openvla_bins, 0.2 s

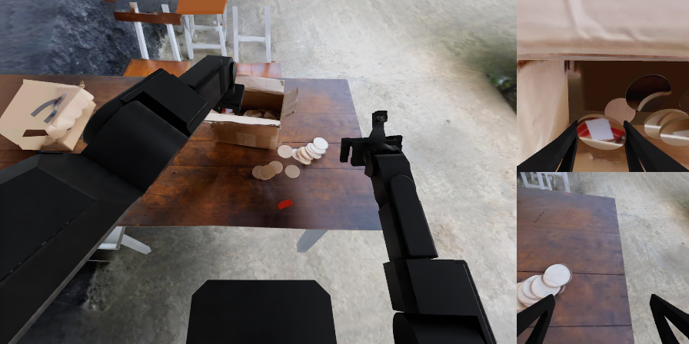R 293 -85 645, 9 -45 89, 99 -3 -12, 99. L -92 -188 716, 1 37 93, 99 13 -6, 45. Base. Camera 641, 1 -49 -87

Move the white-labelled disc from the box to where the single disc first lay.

128 128 128 128 128 128 253 129 127 128 128 128 128 91 128 128 128
